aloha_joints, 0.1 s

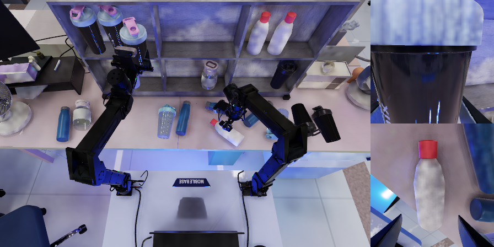R joints 23 94 79 -71 1 -26, 282 -191 118, 1 0 -100, 75 -67 1, 73. L joints -10 79 63 29 0 2, 460 220 403, 96 -19 19, -19 -98 -1, 79. Camera -162 25 952, 47 1 -88, 0 -100 -1
[-0.182, 1.379, 1.107, 0.509, -0.002, 0.034, 0.90, 0.400, 1.646, 1.373, -1.246, 0.019, -0.456, 0.83]

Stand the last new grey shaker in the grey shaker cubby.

[-0.185, 1.377, 1.114, 0.527, -0.019, 0.040, 0.44, 0.402, 1.649, 1.371, -1.255, 0.014, -0.454, 0.84]
